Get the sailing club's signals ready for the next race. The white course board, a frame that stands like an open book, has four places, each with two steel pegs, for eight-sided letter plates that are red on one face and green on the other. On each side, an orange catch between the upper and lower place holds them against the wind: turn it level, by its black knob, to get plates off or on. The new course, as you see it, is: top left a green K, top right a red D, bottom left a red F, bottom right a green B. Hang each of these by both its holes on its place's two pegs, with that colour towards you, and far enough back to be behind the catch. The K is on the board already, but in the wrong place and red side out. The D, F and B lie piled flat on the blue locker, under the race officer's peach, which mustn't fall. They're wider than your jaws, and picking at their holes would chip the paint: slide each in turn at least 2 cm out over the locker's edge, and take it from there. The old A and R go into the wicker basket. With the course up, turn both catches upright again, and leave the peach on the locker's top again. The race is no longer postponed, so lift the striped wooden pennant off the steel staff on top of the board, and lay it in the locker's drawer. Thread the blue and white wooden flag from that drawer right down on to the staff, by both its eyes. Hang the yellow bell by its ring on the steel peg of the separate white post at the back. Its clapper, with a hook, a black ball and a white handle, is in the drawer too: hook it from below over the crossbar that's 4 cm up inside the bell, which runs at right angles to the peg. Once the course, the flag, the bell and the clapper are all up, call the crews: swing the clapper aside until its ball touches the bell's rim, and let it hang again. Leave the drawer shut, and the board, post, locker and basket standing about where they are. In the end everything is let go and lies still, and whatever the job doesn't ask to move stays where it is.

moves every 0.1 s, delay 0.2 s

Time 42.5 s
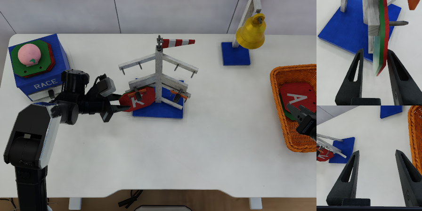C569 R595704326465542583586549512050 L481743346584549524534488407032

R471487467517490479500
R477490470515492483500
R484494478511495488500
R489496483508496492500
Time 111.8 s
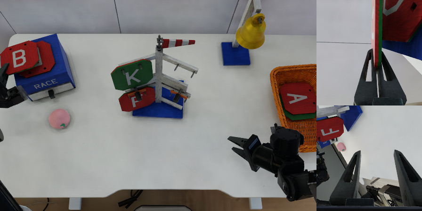C569 R560738311440561551540579453045 L392721370519516597517597481006

L566456503500499473494
L565457497501500472494
L566457493502502471494
L564456488502503470494
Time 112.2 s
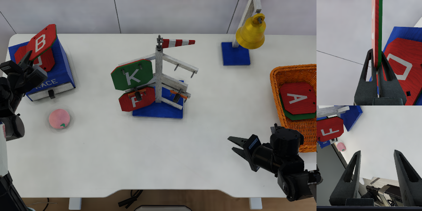C569 R560738311440561551540579453045 L412711373519514597551583478006

L563456485503504469494
L563455480503506469494
L562457477502507468494
L560458473501509466494
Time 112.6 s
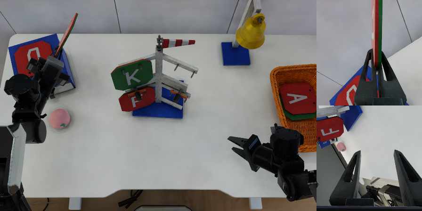C569 R560738311440561551540579453045 L439699370526507596585547474006

L559459471501510466494
L555462468500511466494
L553464466499512466494
L549467465497513466494
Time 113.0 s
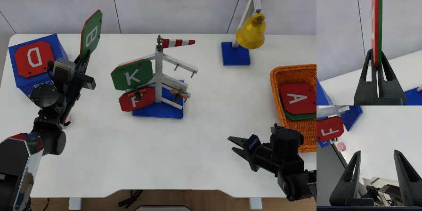C569 R560738311440561551540579453045 L462688361536496593593501465006

L548470465495513467494
R495490501503500502500 L545474465493513468494
R489481503507501505500 L544476464492514467494
R479465506513500508500 L542481464490514468494
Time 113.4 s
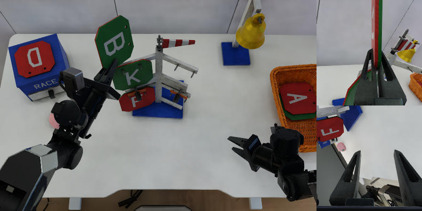C569 R560738311439561551539579453045 L480681349545487588577455454006

R473456506517499509500 L541485465488514469494
R469448507520499510500 L540490466485513471494
R467446507521499511500 L539493467484512472494
R465446507521499511500 L534498472485510476494
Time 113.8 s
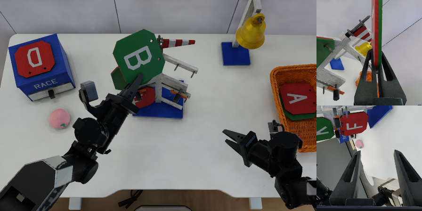C569 R552725314434544561529590467045 L497679338553483583541419458006

R465446506521499511500 L530502476486508480494
R466446506520499512500 L523503483489505486494
R467448506519499512500 L518501486492504490494
R471459506516499509500 L509494492497502493494
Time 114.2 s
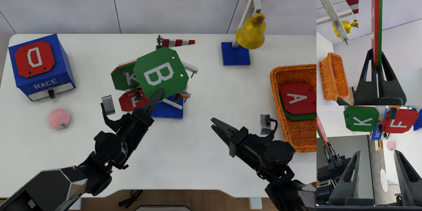C569 R542706317431518570516598490045 L508681329557485581512404474006

R475465505513499507500 L504489496501501495494
R482475504509499505500 L501487499502500496494
R486481503507499504500 L501487499502501496494
R486490510504500502500 L501487499503501496494
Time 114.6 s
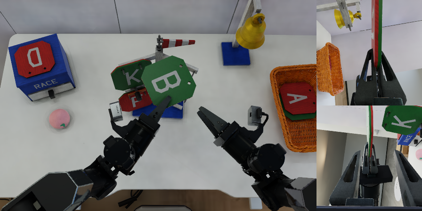C569 R531689319430493571502599512045 L512685326558490581506402484006

R482494516 L500486499503500496494
R479496520 L500490499502500497494
R477496521 L500494499
R480497519 L500496499
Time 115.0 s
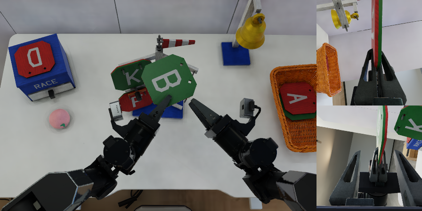C569 R525683323430485570498598519045 L512684326558488581504402483006

R483497517 L500497499
R490499510 L500498499
R495499503
R498501500
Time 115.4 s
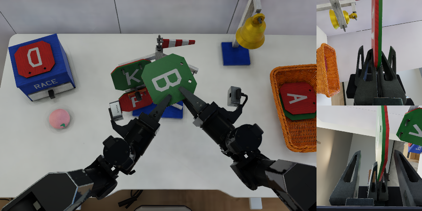C569 R518681329430485570498598519045 L512683326558487581503402482006

hold
hold
R499501500500500500460
R499500500500500500460
R499501500500500500468
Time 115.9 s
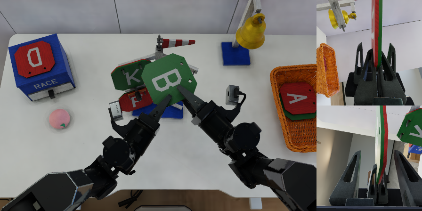C569 R517681330430485570498598519039 L512683326558486580502402482006

R500500500500500500488
hold
R500500500500499500496
R500500500500499500495
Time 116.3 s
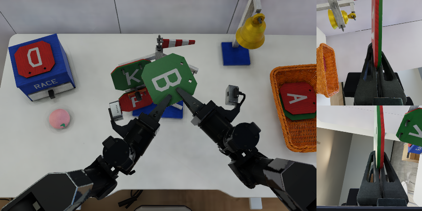C569 R517682330430485570498598519006 L512682326558486580502402482006

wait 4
L500501500500500500530
L500500500500500500530
L500501500500500500523
L500501500500500500506
hold
hold
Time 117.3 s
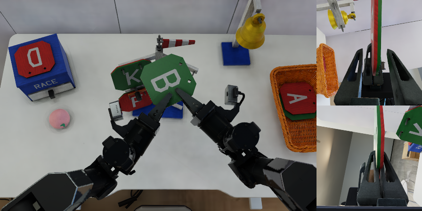C569 R517682330429485569498598519006 L512682326558486580502402481034

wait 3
L494501492
L488503484
R499505498503499495495 L482505477
R498510496507497490495 L479505474
R496519494511494483495 L481519481497499505500
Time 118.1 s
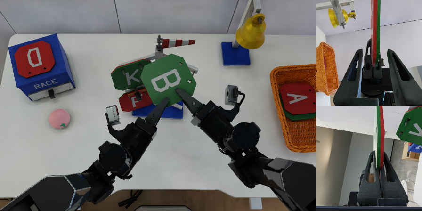C569 R517682330429485569499598520006 L510683322558485580501402481035

R496527494514492479495 L484532489494497509500
R498536494516491476495 L488548501491495513500
R500541495516490474495 L491559508489494516500
R502547497516490474495 L492565513488493518500
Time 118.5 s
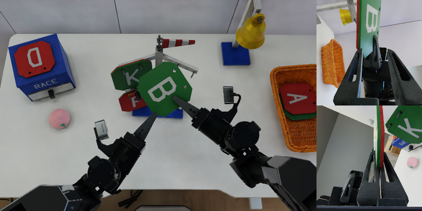C569 R515689327420491560520590539006 L503690316556492582508401486035

R503550498516489475495 L490563513488493518500
R505557500515489475495 L490553510490494515500
R507561501515488474495 L491545508492495512500
R509561503515489476495 L493533506494497509500
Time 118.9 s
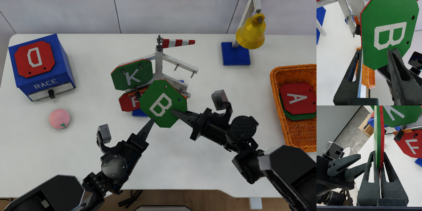C569 R515704325412505548538567563006 L501710319550514586526404500035

R510559504514490478495 L494526504495497508500
R508550505513493481495 L496514503497498504500
R506540506511495485495 L498505501
R504525506509497490495 L499501501
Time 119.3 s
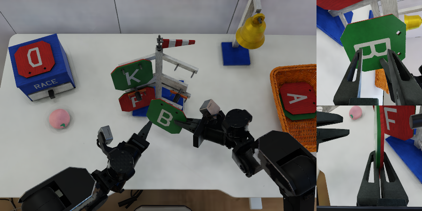C569 R518729326411527537544530584006 L498724321543528586539408511035

R503517506508498493495
R506509512504499496495
R509504520
R511501522
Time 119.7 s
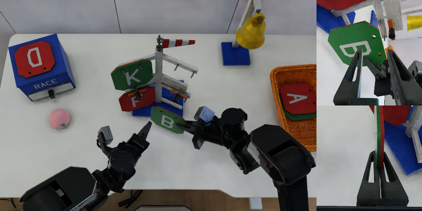C569 R520739328414534537543513589006 L498725321542529586539409511035

R510501519
R506500511
R502500505
hold
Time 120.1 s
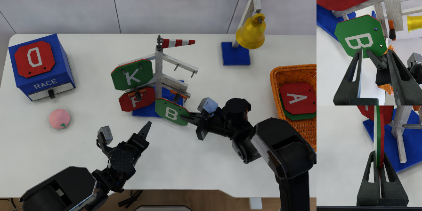C569 R523740335414535538544512589006 L498725322542529586539409512035

hold
hold
R502496501501500501495
R504493503
R504494503
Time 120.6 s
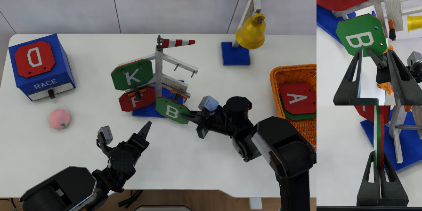C569 R524740336414535538544512589006 L498725322542529586539409512035

R502496501
R502496503
R503497506
R504498508
